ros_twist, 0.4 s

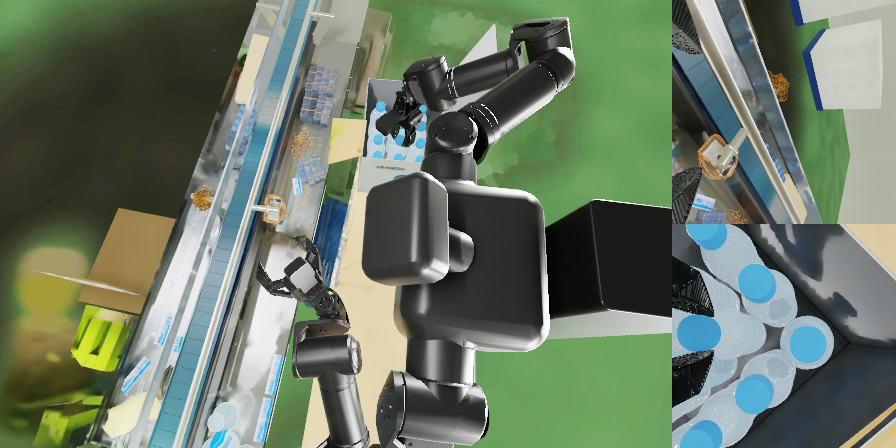R 38 -539 189, -1 0 -100, 77 -64 -1, 32. L 356 -57 375, 71 -60 -38, -65 -76 0, 95. Camera 161 167 1242, 5 -33 -94, -99 -14 0

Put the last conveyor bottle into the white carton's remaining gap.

right_twist: {linear: {x: 0.002, y: 0.000, z: -0.009}, angular: {x: 0.00, y: 0.00, z: 0.00}}
right_gripper: {position: 0.000}
left_twist: {linear: {x: 0.000, y: 0.000, z: 0.000}, angular: {x: 0.00, y: 0.00, z: 0.00}}
left_gripper: {position: 0.094}
